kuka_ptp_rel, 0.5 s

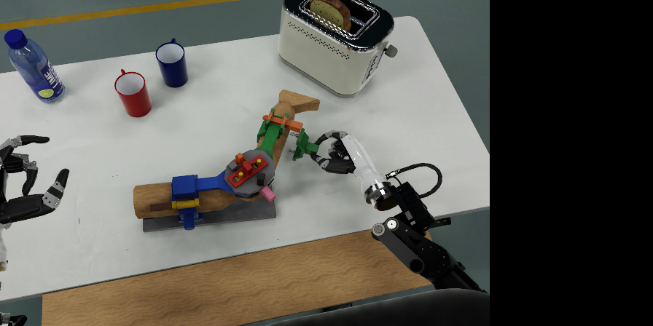R joints 18 -14 57 65 -84 -15 2, 513 -195 77, 48 88 0, 87 -48 7, 19, tips -58 126 175, -65 171 193, -64 126 142, -82 132 131, -102 138 120. L joints 5 35 -91 -113 68 7 -2, 418 248 352, 36 -92 14, 83 39 40, 45, tips 19 118 184, 20 198 193, 28 136 142, 50 141 136, 71 145 129. Camera 98 30 867, 46 -8 -89, -17 -99 0

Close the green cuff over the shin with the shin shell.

R: PTP_REL {A1 0.59, A2 0.57, A3 -0.11, A4 -0.79, A5 -0.10, A6 0.01, A7 0.06}
R: GRIP(0.0)
L: PTP_REL {A1 1.11, A2 -1.83, A3 -2.11, A4 0.69, A5 -2.50, A6 0.89, A7 -1.01}
L: GRIP(51.3)
